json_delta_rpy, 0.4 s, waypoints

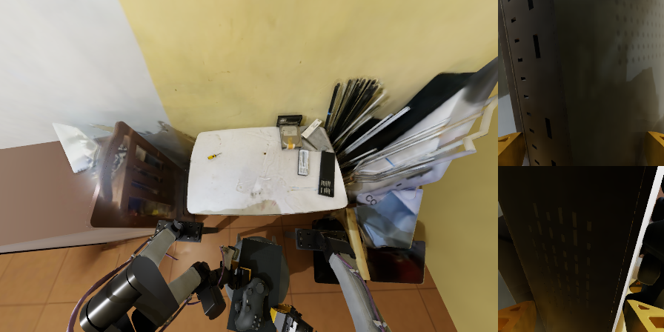R -259 -122 138, 32 83 -45, 10 45 89, 51. L -132 18 133, 16 -73 -67, -14 -68 72, 72. Camera 27 -24 874, 41 5 -91, 6 -100 -3

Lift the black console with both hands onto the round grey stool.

{"right": {"position": {"x": 12.8, "y": 18.4, "z": -5.7}, "rotation": {"roll": 7.7, "pitch": -9.3, "yaw": 2.7}, "grip": 0.51}, "left": {"position": {"x": -14.0, "y": -24.7, "z": 1.6}, "rotation": {"roll": -4.4, "pitch": 2.5, "yaw": 1.0}, "grip": 0.72}}
